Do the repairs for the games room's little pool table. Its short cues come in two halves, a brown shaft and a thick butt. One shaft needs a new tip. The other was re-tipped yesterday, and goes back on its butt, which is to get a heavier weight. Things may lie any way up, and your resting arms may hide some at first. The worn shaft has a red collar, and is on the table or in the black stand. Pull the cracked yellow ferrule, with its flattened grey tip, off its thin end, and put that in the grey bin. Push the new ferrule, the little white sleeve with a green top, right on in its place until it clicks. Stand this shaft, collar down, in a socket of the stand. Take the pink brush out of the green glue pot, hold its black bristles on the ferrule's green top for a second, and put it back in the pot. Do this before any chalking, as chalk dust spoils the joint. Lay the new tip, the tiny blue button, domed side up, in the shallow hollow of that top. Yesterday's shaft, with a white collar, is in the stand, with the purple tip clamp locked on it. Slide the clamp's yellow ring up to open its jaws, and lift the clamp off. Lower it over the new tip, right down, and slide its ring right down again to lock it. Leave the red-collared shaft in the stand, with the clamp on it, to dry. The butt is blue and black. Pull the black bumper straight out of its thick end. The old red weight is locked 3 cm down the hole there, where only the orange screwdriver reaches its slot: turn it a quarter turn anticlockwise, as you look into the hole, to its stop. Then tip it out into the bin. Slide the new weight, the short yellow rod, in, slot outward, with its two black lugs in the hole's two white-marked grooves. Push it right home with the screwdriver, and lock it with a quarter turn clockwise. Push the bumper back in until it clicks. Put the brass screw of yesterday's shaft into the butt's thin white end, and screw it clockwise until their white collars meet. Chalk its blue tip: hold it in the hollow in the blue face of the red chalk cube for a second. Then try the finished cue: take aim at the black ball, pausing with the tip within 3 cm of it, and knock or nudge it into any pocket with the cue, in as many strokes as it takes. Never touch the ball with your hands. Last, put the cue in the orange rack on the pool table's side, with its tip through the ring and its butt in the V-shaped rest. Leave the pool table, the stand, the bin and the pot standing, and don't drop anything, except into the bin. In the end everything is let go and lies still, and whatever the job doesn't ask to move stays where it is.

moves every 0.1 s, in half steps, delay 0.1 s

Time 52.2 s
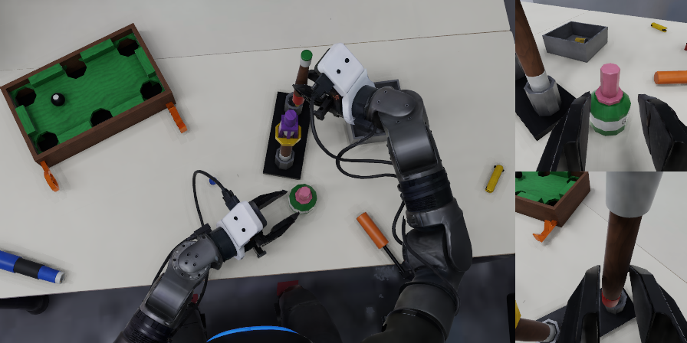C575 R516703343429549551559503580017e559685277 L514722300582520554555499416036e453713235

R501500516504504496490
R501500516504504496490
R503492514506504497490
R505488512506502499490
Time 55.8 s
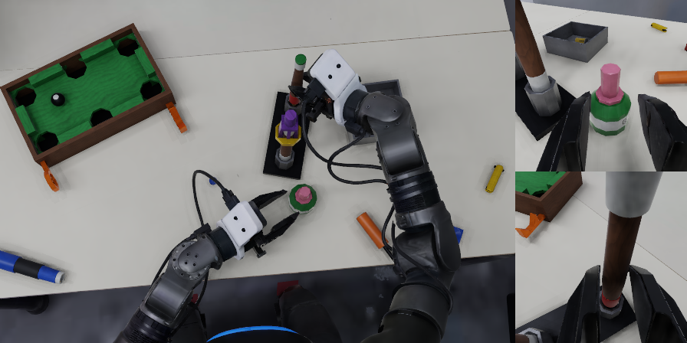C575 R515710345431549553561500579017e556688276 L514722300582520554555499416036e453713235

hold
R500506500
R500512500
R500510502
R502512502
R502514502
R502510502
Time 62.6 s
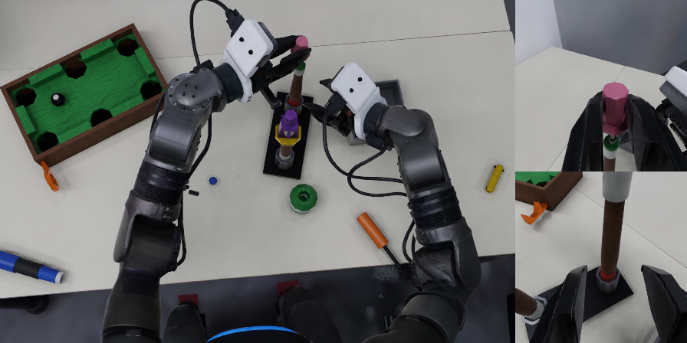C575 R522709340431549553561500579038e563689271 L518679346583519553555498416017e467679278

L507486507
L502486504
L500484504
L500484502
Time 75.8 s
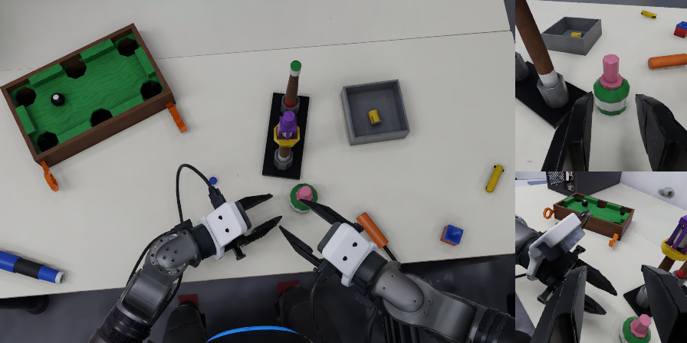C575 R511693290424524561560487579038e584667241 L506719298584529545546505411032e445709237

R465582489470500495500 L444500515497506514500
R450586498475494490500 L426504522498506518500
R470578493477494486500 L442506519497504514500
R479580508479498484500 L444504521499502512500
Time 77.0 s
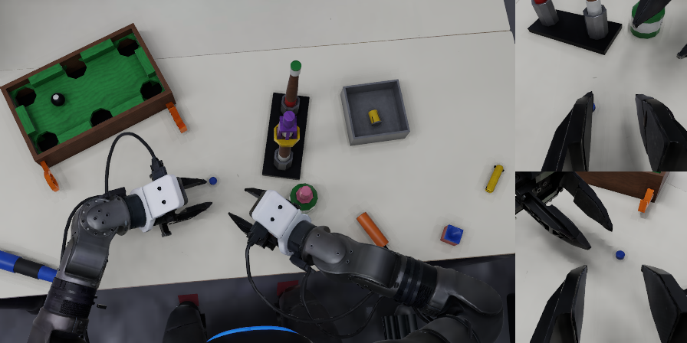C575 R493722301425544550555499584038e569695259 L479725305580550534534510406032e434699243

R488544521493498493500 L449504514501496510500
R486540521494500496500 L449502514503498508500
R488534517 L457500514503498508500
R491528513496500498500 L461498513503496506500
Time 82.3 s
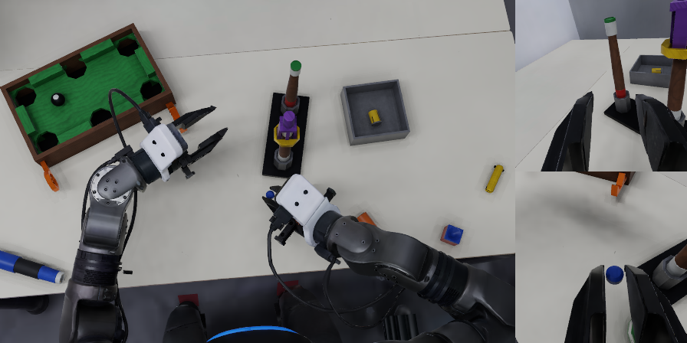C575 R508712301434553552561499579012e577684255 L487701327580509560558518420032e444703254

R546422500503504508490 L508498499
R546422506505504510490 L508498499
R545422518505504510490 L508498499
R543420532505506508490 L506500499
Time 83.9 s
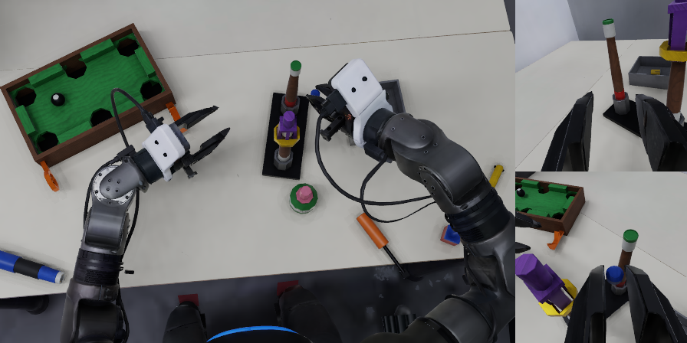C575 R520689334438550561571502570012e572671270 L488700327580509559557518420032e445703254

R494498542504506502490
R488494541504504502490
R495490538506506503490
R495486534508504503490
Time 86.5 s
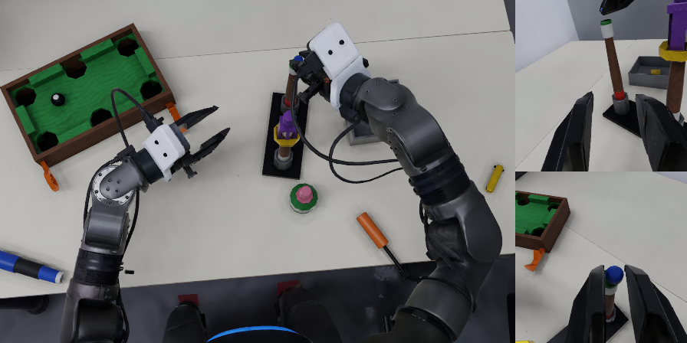C575 R515691346440550563573501568012e563672278 L488700327580509559557518420032e445703254

R498506500
R498504500
R498504500
R500506500
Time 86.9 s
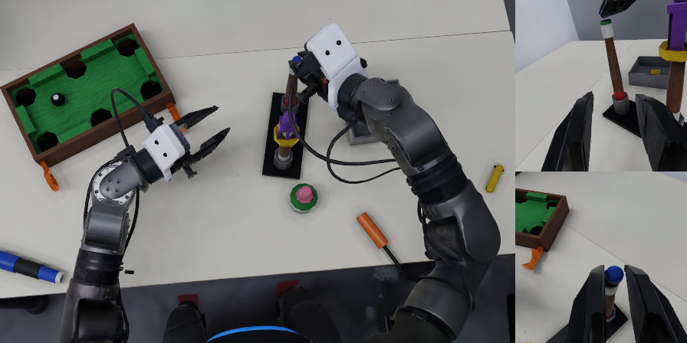C575 R514691346441550563573500568012e562672279 L488700327580509559557518420032e445703254

R500504498
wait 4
R496500500
R494500499
R496500500
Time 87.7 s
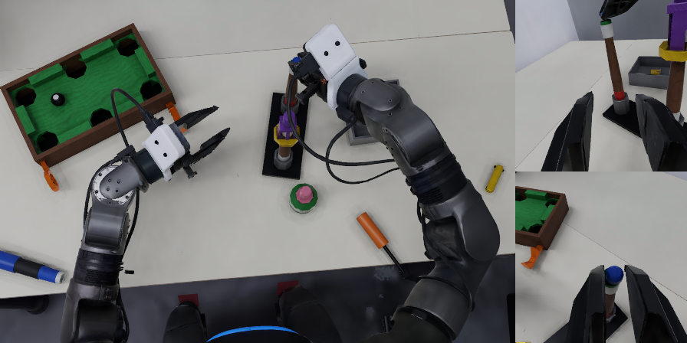C575 R514692346442551563573500568012e562672279 L488700327580509559557518420032e445703254

hold
hold
hold
R498496500
R498496500
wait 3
R498502500
R498506500
R498508500
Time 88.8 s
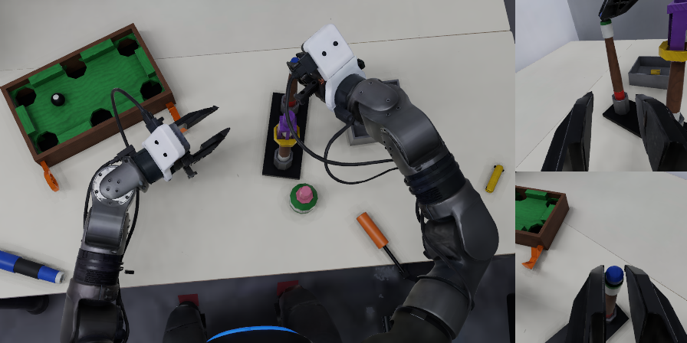C575 R514692346441551563573500568012e562672279 L488700327580509559557519420032e445703254

R500510500
R502508500
R502506500
R504506500500502500514
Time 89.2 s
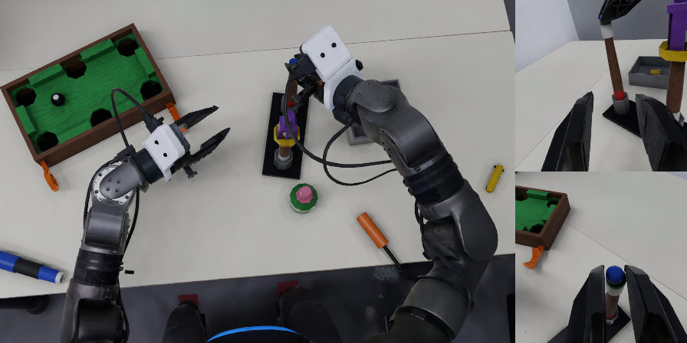C575 R513692346441550563573500569012e562673279 L488700327580509559557519420032e445703254

R504506500500502500511
R504506500500502500508
hold
hold
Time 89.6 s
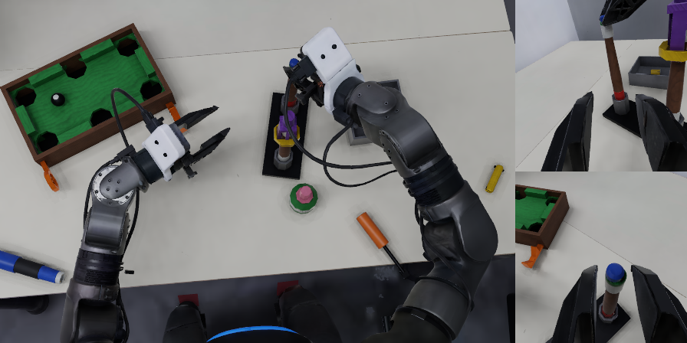C575 R514693346442551563573500568022e562673278 L488700327580509559557519420032e445703253

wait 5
R509486491 L516480481497504492500
R518472481 L529460464493506485500
R516472477 L533454461492508481500
R524470474502498504505 L539450463491510483500
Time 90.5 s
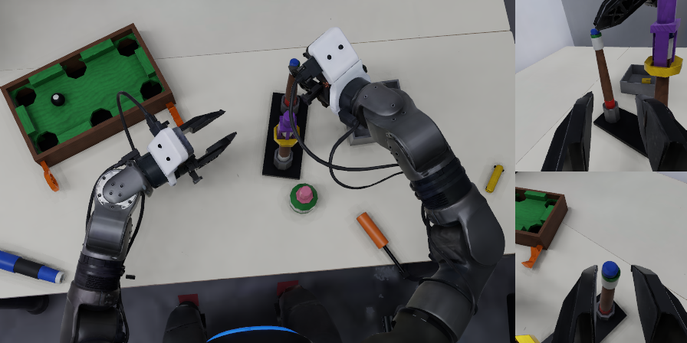C575 R516689344442550564574499567022e565672276 L493695322583505556555513418032e445703253

R535470471503496506505 L543450466489510485500
R536470473505496508500 L543456470491510487500
R535478463511492515514 L551464486491512489500
R544490454516492519513 L560470503489514491500
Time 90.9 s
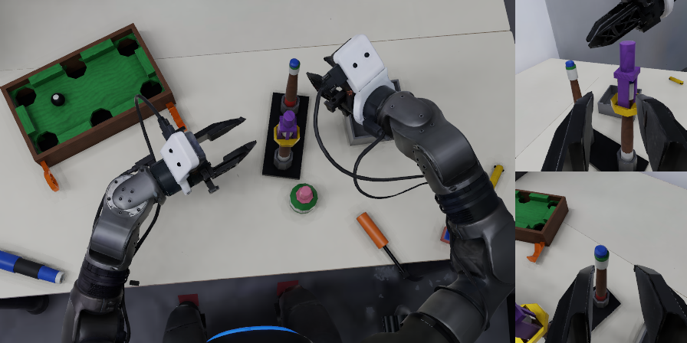C575 R524686339439546565573500568032e572672270 L500687318586500551551505414032e446703254

R544492454518492520507 L560478507489514493500
R524496452524490524515 L534498507488508497500
R510510449526488526514 L510510505492502499500
R508516451526490524508 L502508504
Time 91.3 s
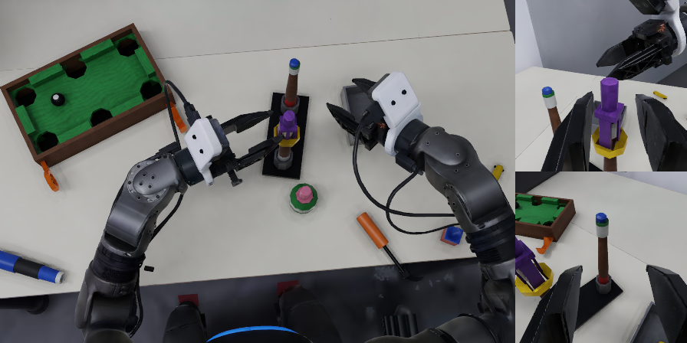C575 R531692329432533565570505571052e579676258 L508683318589500545545501411032e449701259

R490514457530492521500 L500504502
R473520460528492521500 L500504502
R467528461525492518500 L500504502
R478518474517496510500 L500504502
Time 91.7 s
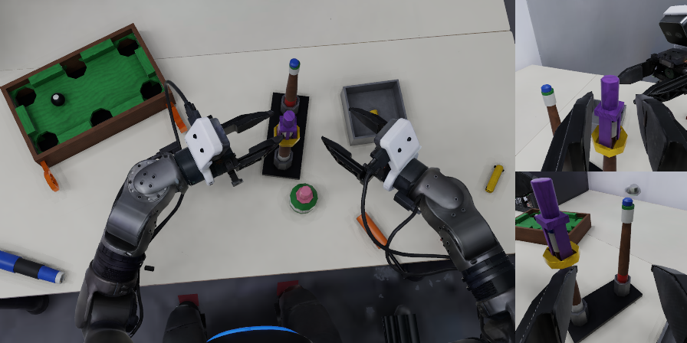C575 R528696322426513566567503574053e580684249 L508684319589500545545500411032e449701259

R474516480511496507500
R467514483507496507500
R465516483505496506500
R471516483504496504500
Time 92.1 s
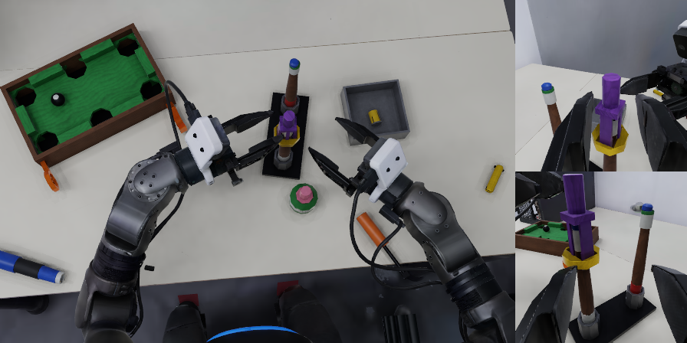C575 R523698320425505565566501576053e577690247 L508684319589500545545500411032e449701259

R475514486504496504500
R479514488
R481514488502498502500
R483514490
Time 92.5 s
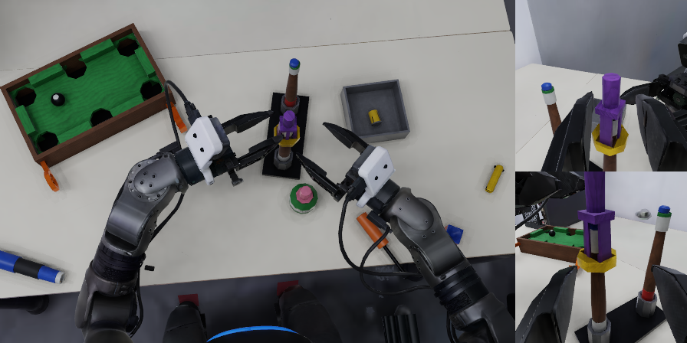C575 R520699318424501565565500576053e576693247 L508684319589500545545500411032e449701259

R481510488502498504500
R483512488
R487508491
R493510493
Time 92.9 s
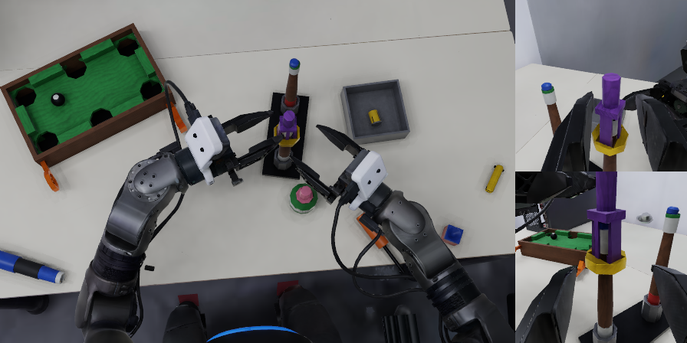C575 R518699318424498565565500576053e575695247 L508684319589500545545500411032e449701259

R495508494
R495508494
R495508494
R495508494
R497506494
R496504496
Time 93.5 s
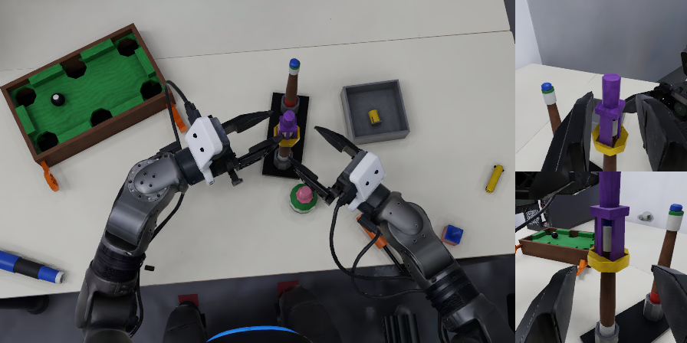C575 R517700317423499564564500577053e574695246 L508684319589500545545500411032e449701259

R498504498
hold
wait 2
R491502507 L511500507
R483502515 L525502514500500498500
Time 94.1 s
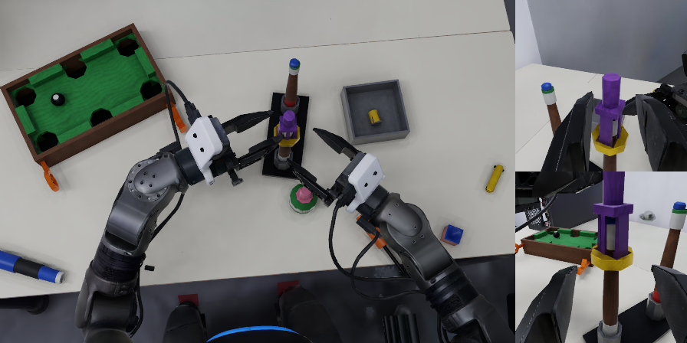C575 R516700317423499564564501577053e574696247 L508684319589500545545499411032e450701260

R478504520 L533502519
R478506522498500496500 L532504521500498498500
R478506522 L519504514
R476506522 L507504507
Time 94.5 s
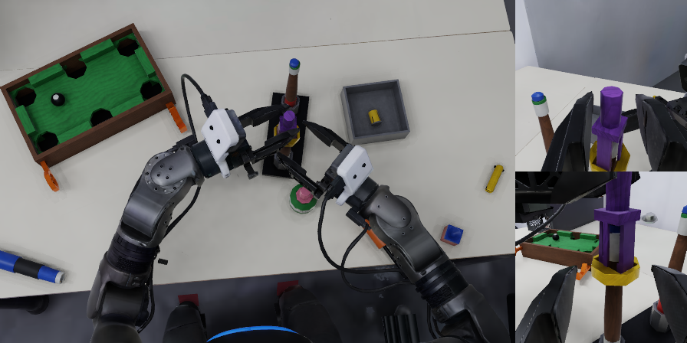C575 R512700320423499564564500577053e572697250 L514684322589498545545497411032e453701262

R485506515498500498460 L500500504502498502468
R495506508498500498460 L500500502504500502468
R500504504498500498461 L500500502502500500482
R500502502498500498463 L500498500502500500485
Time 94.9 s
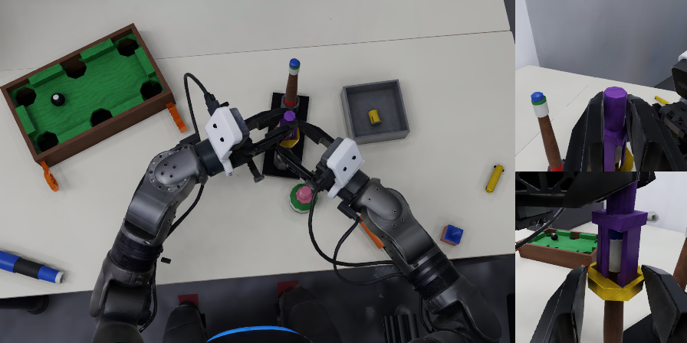C575 R510700322423500564564500577037e570698253 L514685322589498545545498411016e454701262

R500502502498500498463 L498498500502500500485
R500502502500500498463 L500498500502500500485
R500494502
R500484500
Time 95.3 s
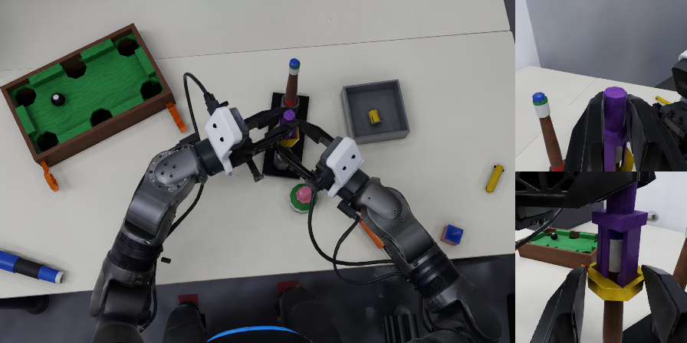C575 R510700322423500563563500577037e570697253 L514685322589498546546498411015e454701262

R500476500
R500468500
R500462502
R500464502
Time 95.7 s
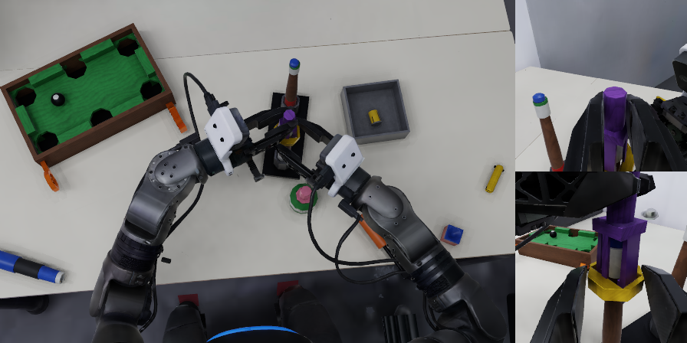C575 R510698322423503564564500577037e571696253 L514685322589498546546499411015e454701262

R500468500
R500468500
R500468500
R500468502
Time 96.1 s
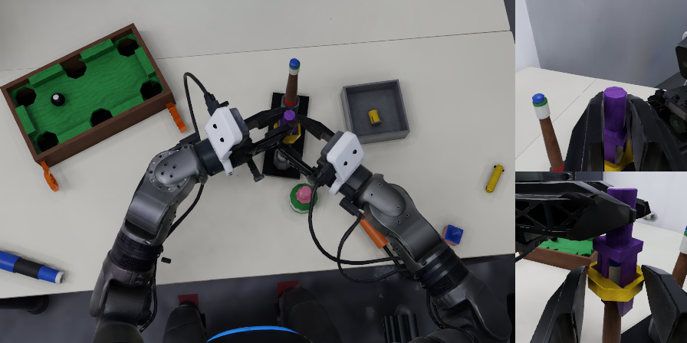C575 R510695322423503564564500577037e572695254 L514684322589498545545499411015e454701262

R500474502
R500478502
R500482500
R500484500
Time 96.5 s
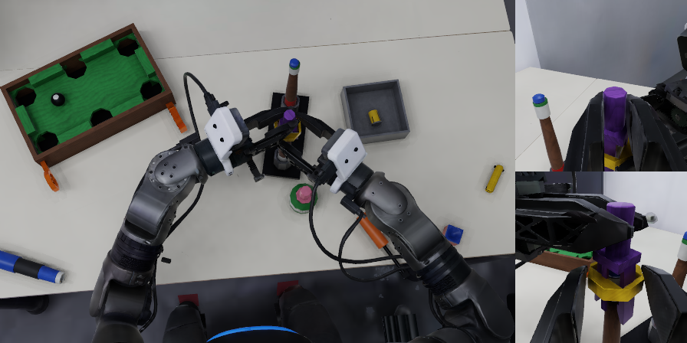C575 R510694322423503564564500577037e573694254 L514684322589498545545499411015e454701262

R500484500
R500484502
R500486502
R500490500
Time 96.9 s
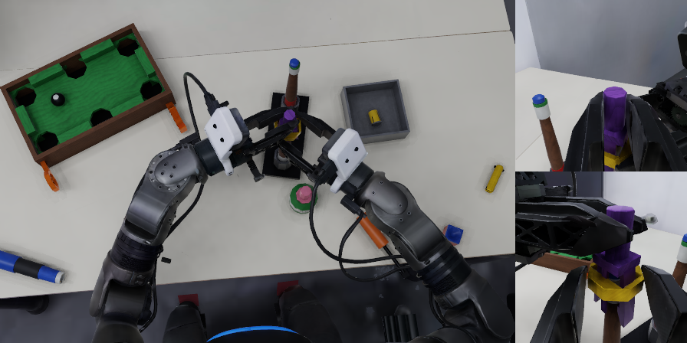C575 R510693322423502564564500577037e573694254 L514684322589498545545499411015e454701262

R500492500
R500494500
hold
hold
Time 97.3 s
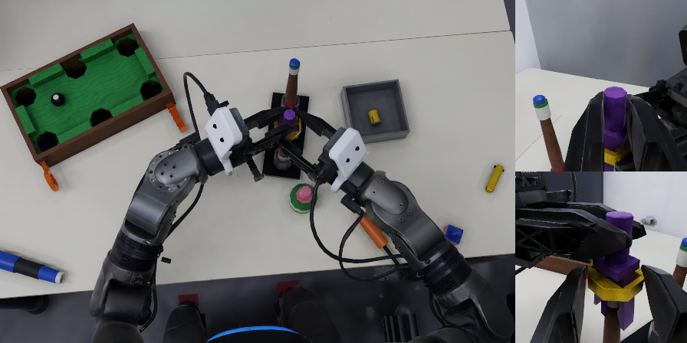C575 R510692322423501564564500577037e573694254 L514684322589498545545499411015e454701262

hold
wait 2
L498502500498500502523
L498502500498500502523
L500500500500500500518
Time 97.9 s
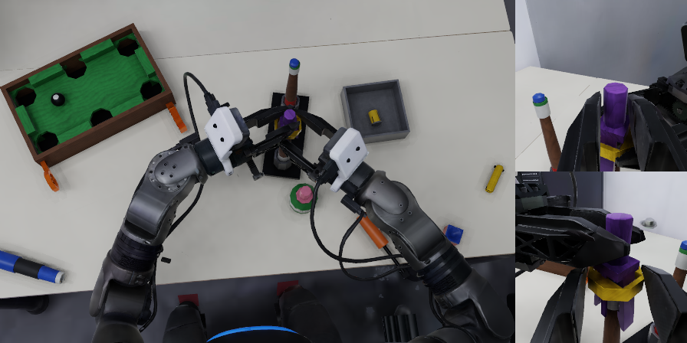C575 R510691322423500563563500577037e573694254 L513685323588499547547499412035e454701262

L504500496
L504500496
L502500496
hold
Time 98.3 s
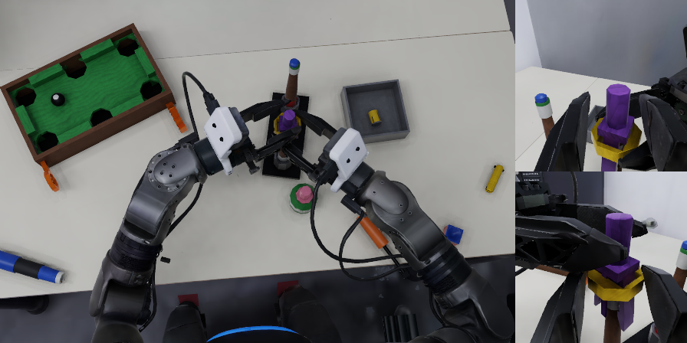C575 R510692322423501563563500577037e573694254 L514684322589498546546499411038e453701261

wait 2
L479502488
L456500478
L439494481500488496500
L436480493503474488500
L440480521507462485500
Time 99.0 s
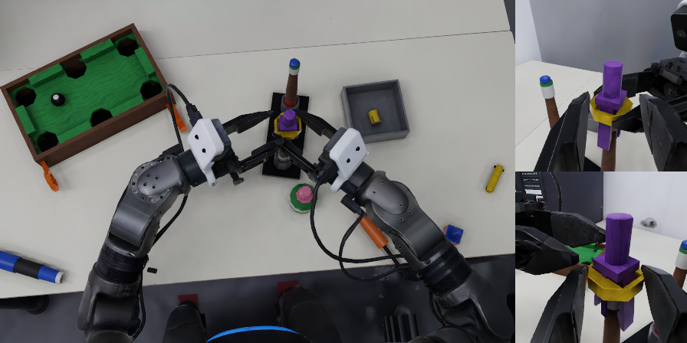C575 R510692322423500564564500577037e573694255 L506686318587498550550496413038e450703257

L438486545507456485500
R500486500 L444494567507454485500
R500472500 L447504580505454484500
R500474500 L460506563505466490500
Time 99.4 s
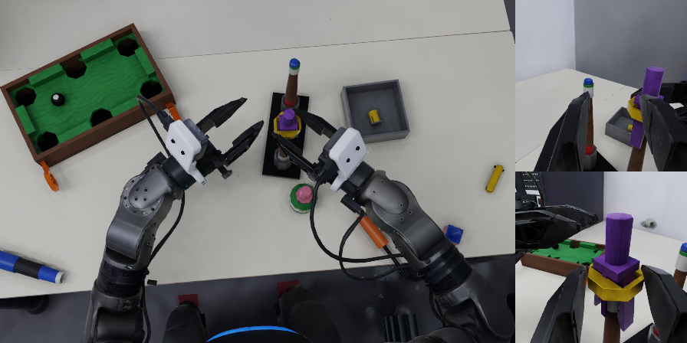C575 R510689322423500563563499577037e573693255 L498685327572488569568491427038e452706254

R502472500 L475502536504482498500
R502468500 L487496515504492500500
R502460500 L491494507
R502458500 L494494505
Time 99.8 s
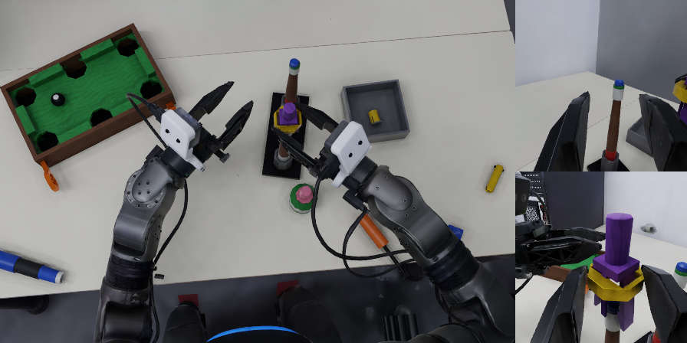C575 R510683322423500563563499577037e574690257 L496686331567487573573490432038e454707255

R502460502 L494494503
R504460502 L494494503
R507470531496504500490 L496496504
R513480559496508500490 L496496502
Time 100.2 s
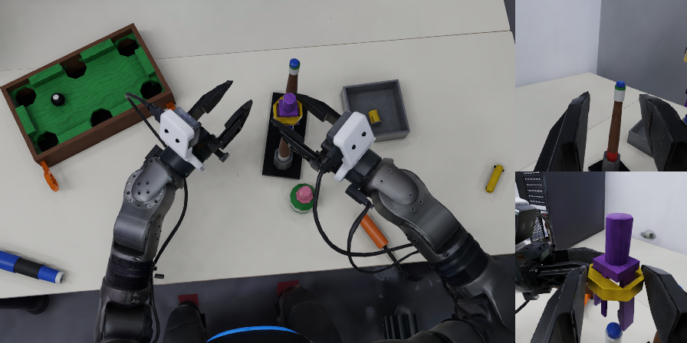C575 R509675323422500563563498578037e574687260 L495686331566486574573491433038e454707255

R515494561496510500490 L498496502
R517514564492510497490
R517516564494510496490
R514512565496510496490
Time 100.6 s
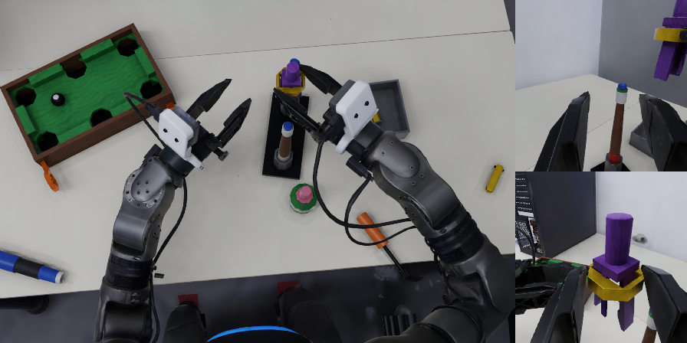C575 R511673334425499566566500575037e571685266 L495685332566486574574491433038e454707255

R514514543496508496490
R511518535496506498490
R510518529498506498490
R509514531
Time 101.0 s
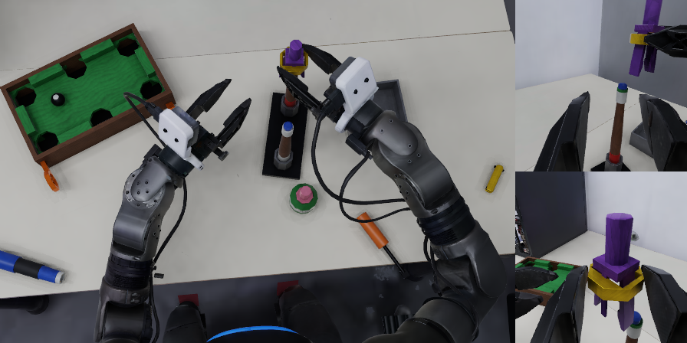C575 R512676340427502569569501573037e568685269 L495685332566486574574491433038e454707255

R510510527
R508508523
R506506521500504498490
R504506518
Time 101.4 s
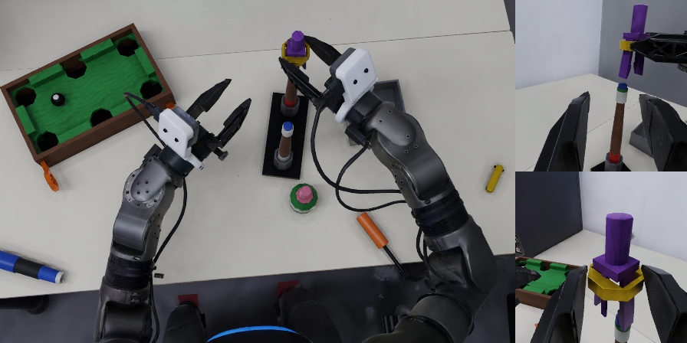C575 R513678344428502570570500572037e566686271 L495685332566486574574491433038e454707255

R504506518
R505506516500504500490
R503502510
R501500506
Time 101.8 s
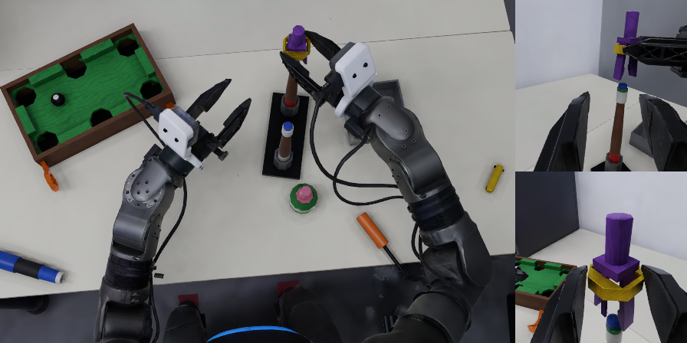C575 R513679346429502571571501571037e565686272 L495685332566486574574491433038e454707255

R502498504
R502498504
R502496502
R502496502
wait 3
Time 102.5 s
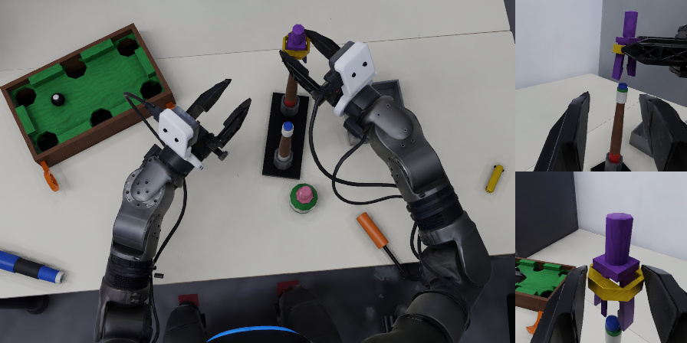C575 R513679347430502571571500570037e564686272 L495685332566486574574491433038e454707255

hold
R500510500502500498490
R500518500504500496490
R500524498504500496490
R498520498
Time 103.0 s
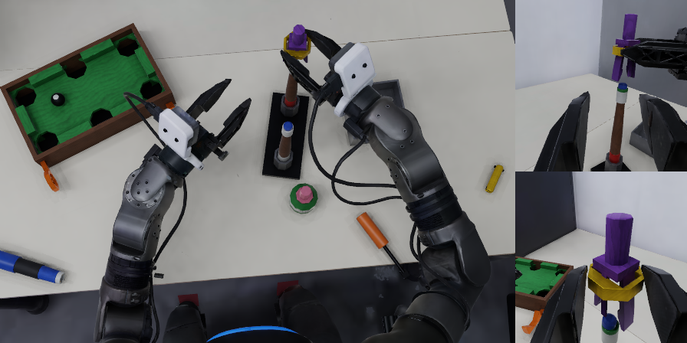C575 R513680347430502572571498570037e564687272 L495685332566486574574491433038e454707255

R498518498
R498516498
R498516498
R498518498
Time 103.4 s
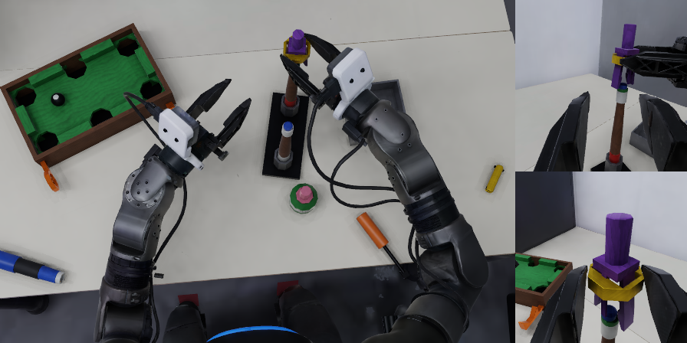C575 R513682347430502572572497570037e564688271 L495685332566486574574491433038e454707255

R498520498
R498518498
R498512498
R498508498
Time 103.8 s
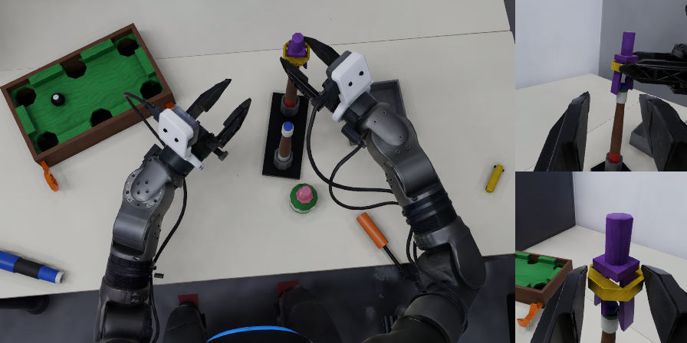C575 R513684347430501572572497570037e564689271 L495685332566486574574491433038e454707255

R498506498
R498506498
R498506498
hold
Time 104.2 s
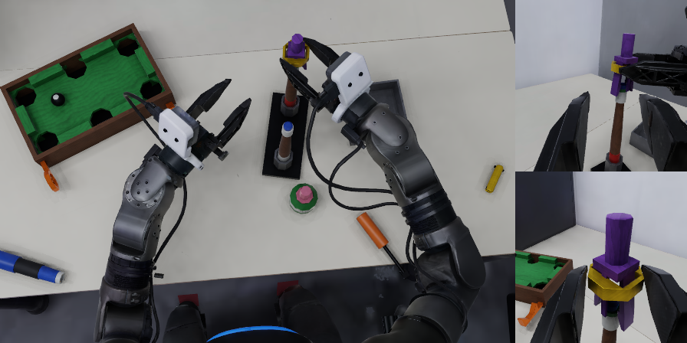C575 R513685347430502571571497570037e564689271 L495685332566486574574491433038e454707255

hold
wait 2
R500506500 L473508490494488497500
R500512500 L443516481488478495500
R502514500 L440516479486476495500
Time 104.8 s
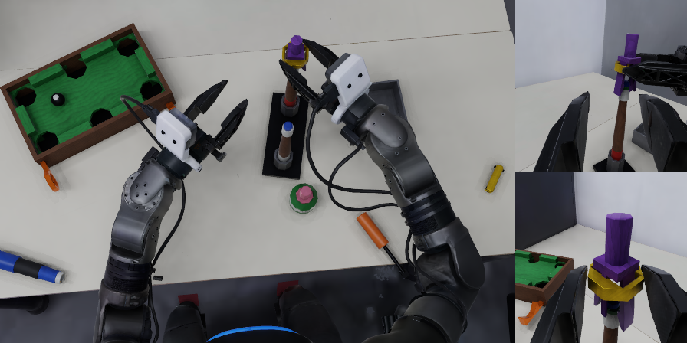C575 R513686346430502571571497570037e563690271 L490687330560488579578489439038e453708252

R502514502 L440512475487476493500
R500514502 L434516470487472493500
R500514500 L438516471487474493500
R502516500 L438514469489474493500
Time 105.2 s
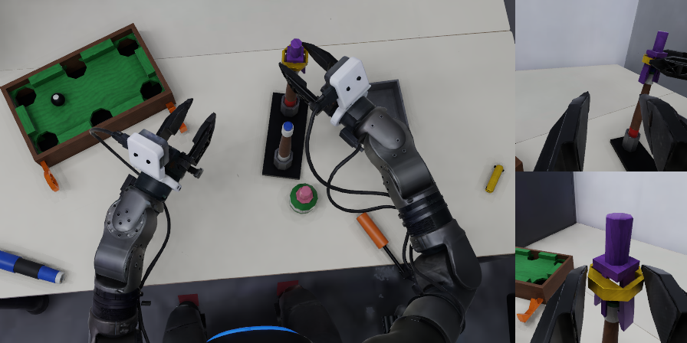C575 R513689347430502571571498570037e563691270 L479690326546493589587482454038e451710243

R502516500 L435516464487474493500
R500514500 L439518465487476493500
R500514500 L439518461487474493505
R500516500 L437522458485472493505
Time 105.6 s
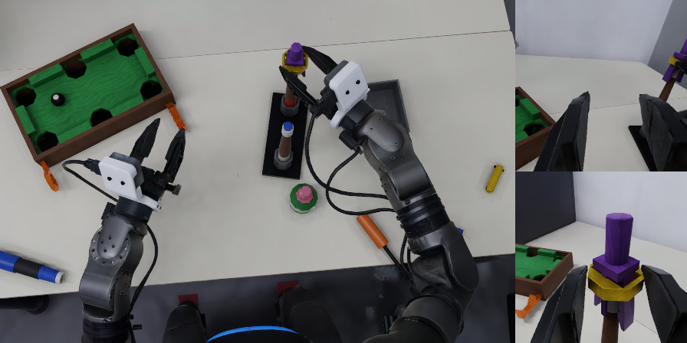C575 R513691346430502571571497570037e562692270 L468693320531499595592476469040e450712235

R500516500 L439520459487474493500
R500516500 L441520457487474493500
R500516500 L440522455485472493500
R502520500 L443522457485474493500
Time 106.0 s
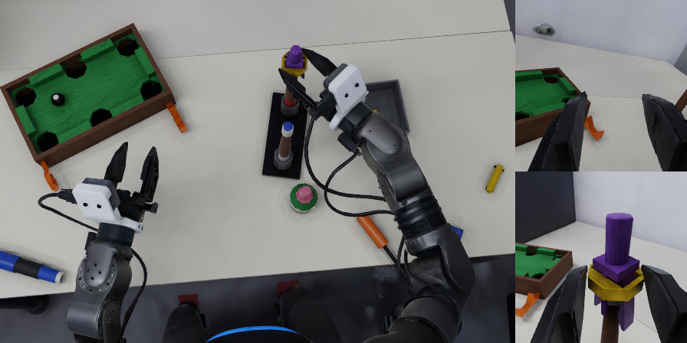C575 R513693347430500571571497570037e561693270 L457696313514506599595471488042e450712227

R502524500 L444524455485474493500
R500526500 L440528451485472493500
R500528498 L446526453487476493500
R502528498494500497490 L446526453485474493505
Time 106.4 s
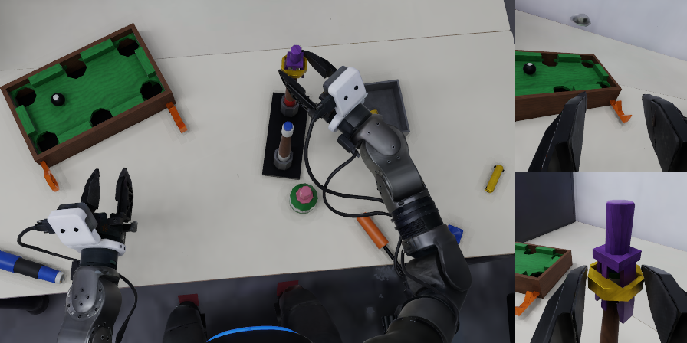C575 R513695347430500571571497570037e561694269 L447700305498514599594467506042e452712219

R500528498 L442528451483472490505
R500526500 L450528454485474491500
R500528498 L448530451485472493500
R502528498 L444532449483470492500e502484458
